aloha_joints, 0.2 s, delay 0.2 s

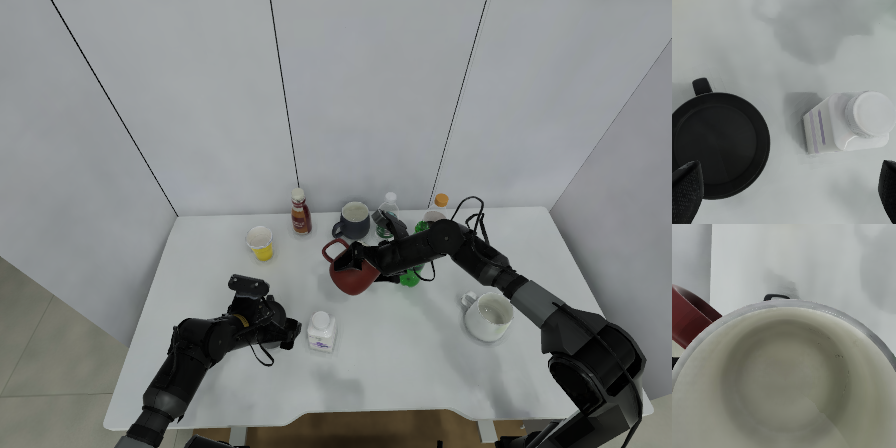R joints 34 100 -87 43 54 10, 315 31 217, 12 74 -67, 14 -68 -72, 93. L joints -16 55 -44 -13 50 6, 227 202 169, 46 -31 -83, -33 -93 17, 99. Camera -63 68 844, 63 0 -78, -2 -100 -2
[-0.285, 0.967, -0.775, -0.220, 0.876, 0.107, 0.99, 0.588, 1.745, -1.515, 0.752, 0.950, 0.168, 0.93]

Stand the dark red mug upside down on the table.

[-0.523, 0.973, -0.686, -0.212, 0.495, -0.297, 1.00, 0.466, 1.561, -1.305, 1.003, 0.929, 0.250, 0.80]
